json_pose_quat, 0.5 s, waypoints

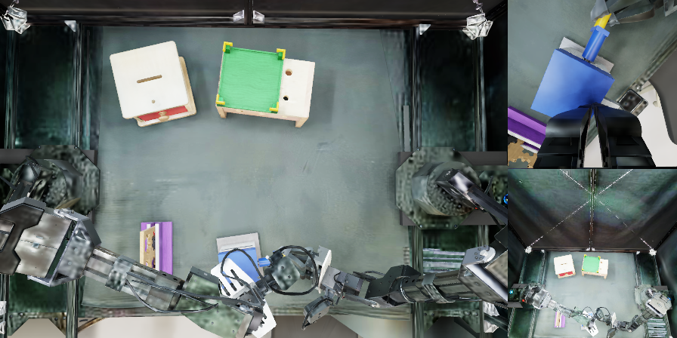R -153 -86 63, 31 88 -37, -62 -11 -78, 13. L -206 13 141, -1 -2 -100, -81 -59 3, 0. Camera -2 2 884, 6 -2 -100, 0 -100 2
{"right": {"position": [-0.153, -0.086, 0.063], "rotation": [0.558, -0.742, 0.366, 0.066], "gripper": 0.013}, "left": {"position": [-0.206, 0.013, 0.141], "rotation": [0.014, 0.892, -0.451, -0.001], "gripper": 0.000}}

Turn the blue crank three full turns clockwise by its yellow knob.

{"right": {"position": [-0.170, -0.089, 0.062], "rotation": [0.557, -0.742, 0.365, 0.070], "gripper": 0.000}, "left": {"position": [-0.206, 0.014, 0.139], "rotation": [0.012, 0.892, -0.452, -0.001]}}
